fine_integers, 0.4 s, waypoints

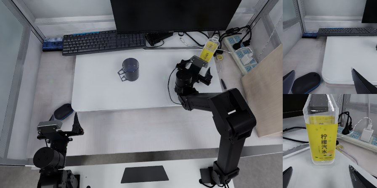R 484 -290 46, 77 -61 -18, -62 -78 0, 87. L 249 305 95, 99 3 -15, 4 -100 3, 87. Camera 39 3 782, 39 -1 -92, -5 -100 -1
48362,-29016,4561,20170,-7035,16802,8740,24869,30501,9526,-23841,-773,-20432,8740

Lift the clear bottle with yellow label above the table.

53871,-33180,4369,20563,-6457,17051,8740,24869,30502,9528,-23840,-773,-20433,8740
